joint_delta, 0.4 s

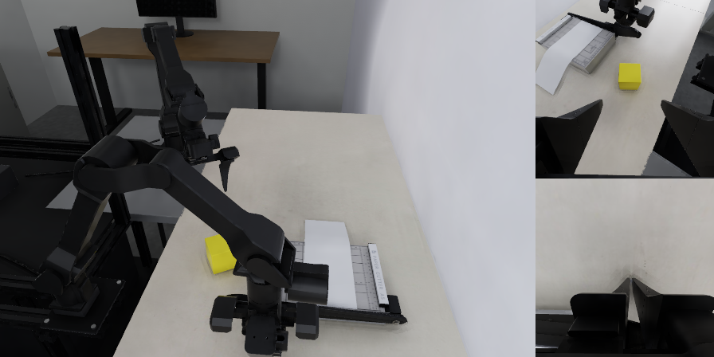R joints -3 122 79 -46 0 85, 382 -314 13, 1 0 -100, -100 -4 -1, 2. L joints -58 87 54 -18 0 0, 204 -38 138, 32 -53 -78, -86 -51 0, 86. Camera 436 -695 645, -11 82 -57, 99 13 0

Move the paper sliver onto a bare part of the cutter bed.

R500479520460500500498 L500500500500500500501
